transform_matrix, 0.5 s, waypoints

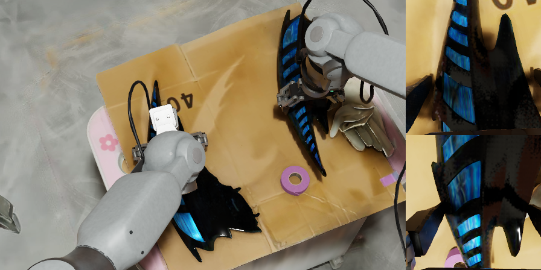R 600 -355 81, 6 -4 -100, -31 -95 2, 86. L 667 -77 16, 46 -11 -88, -18 -98 3, 100. Camera 104 86 1271, 40 -17 -90, -39 -92 0
right matrix: 0.950 -0.308 0.060 0.600 -0.306 -0.951 -0.036 -0.355 0.068 0.016 -0.998 0.081; gripper: 0.086
left matrix: 0.870 -0.183 0.457 0.667 -0.147 -0.983 -0.113 -0.077 0.470 0.031 -0.882 0.016; gripper: 0.100

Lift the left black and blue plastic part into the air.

right matrix: 0.950 -0.308 0.060 0.600 -0.306 -0.951 -0.036 -0.355 0.069 0.016 -0.998 0.081; gripper: 0.075
left matrix: 0.872 -0.186 0.454 0.665 -0.149 -0.982 -0.115 -0.075 0.467 0.032 -0.884 0.019; gripper: 0.085
